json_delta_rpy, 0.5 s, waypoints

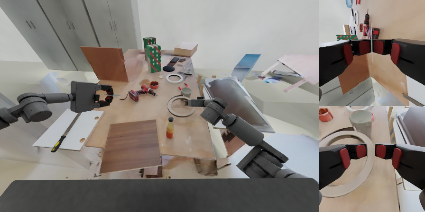R 814 -290 87, 72 -5 -69, -6 -100 1, 3. L 806 374 196, 74 -36 -57, -51 25 -82, 1. Base. Head 0 46. Camera 138 2 737, 71 0 -71, 0 -100 -1

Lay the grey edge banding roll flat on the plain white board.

{"right": {"position": {"x": 1.7, "y": -1.7, "z": 11.1}, "rotation": {"roll": -0.2, "pitch": -0.2, "yaw": 0.0}, "grip": 0.00}, "left": {"position": {"x": 0.1, "y": 0.2, "z": 0.1}, "grip": 0.00}}
